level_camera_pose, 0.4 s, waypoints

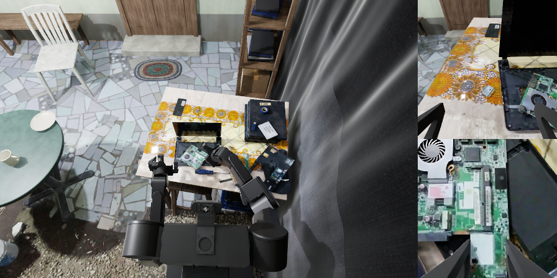R -19 1245 605, -41 86 30, 58 0 82, 36. L -245 1153 561, 1 37 93, 100 3 -3, 99. Camera 1265, -1 86 51, 100 2 0
R495811401459586530558500582036 L439788390501537593600503497099

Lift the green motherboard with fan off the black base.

R495808401459586530558500582000 L439788390504534594600504494065
